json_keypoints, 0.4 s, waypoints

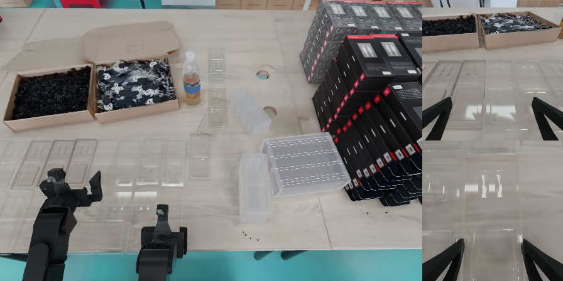R 301 -24 25, 59 -1 -81, -3 -100 0, 70. L 448 233 84, 93 1 -36, 1 -100 -1, 99. Camera 137 -130 764, 53 -2 -85, -2 -100 2
{"right": {"points": [230.2, -22.6, 122.5, 301.8, 20.7, 25.4, 299.4, -69.5, 25.3]}, "left": {"points": [335.9, 232.3, 126.9, 448.5, 173.8, 83.7, 447.7, 293.1, 84.8]}}

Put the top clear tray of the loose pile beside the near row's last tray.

{"right": {"points": [229.1, -24.0, 117.4, 298.6, 12.7, 18.4, 295.7, -66.5, 18.8]}, "left": {"points": [335.9, 234.3, 125.3, 448.4, 175.7, 82.1, 447.7, 295.1, 83.2]}}
